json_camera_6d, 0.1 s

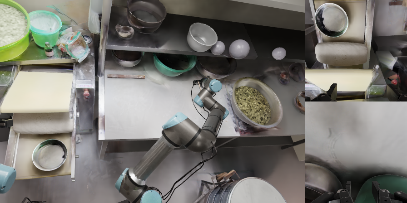R 341 -150 1563, -14 -19 97, -99 8 -13, 42. L -636 82 850, -29 -2 96, -96 -1 -29, 87. Camera 1341, 26 -45 -85
{"right": {"position": [0.341, -0.150, 1.563], "rotation": [0.055, 0.979, 0.196, -0.989, 0.080, -0.127], "gripper": 0.042}, "left": {"position": [-0.636, 0.082, 0.850], "rotation": [-0.013, 1.000, 0.016, -0.958, -0.007, -0.288], "gripper": 0.087}}

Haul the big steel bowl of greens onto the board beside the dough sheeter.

{"right": {"position": [0.456, -0.096, 1.573], "rotation": [0.175, 0.979, 0.107, -0.984, 0.178, -0.019], "gripper": 0.042}, "left": {"position": [-0.636, 0.082, 0.850], "rotation": [-0.013, 1.000, 0.016, -0.958, -0.007, -0.288], "gripper": 0.087}}
